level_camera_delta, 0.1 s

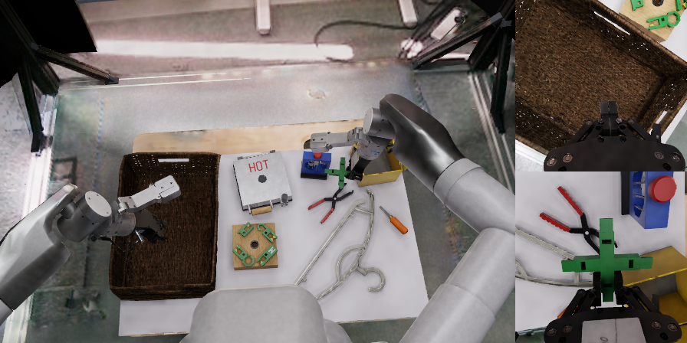R 219 1102 489, -14 99 1, 13 1 99, 14. L -241 1021 323, 35 91 23, 56 0 -83, 0. Camera 1238, -2 91 41, 100 2 0

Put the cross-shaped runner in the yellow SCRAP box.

R530494519500513500486
